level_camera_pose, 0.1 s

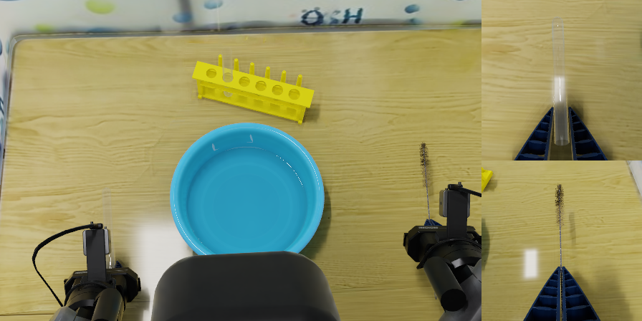R 329 1214 287, 0 80 60, 100 0 0, 2. L -234 1282 225, -5 82 57, 100 0 9, 19. Camera 1295, 0 95 32, 100 0 0
R582804322500580560600500500002 L442820306495582557600500509019

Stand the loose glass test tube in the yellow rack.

R582804322500580560600500500000 L442817307495582557600500509000
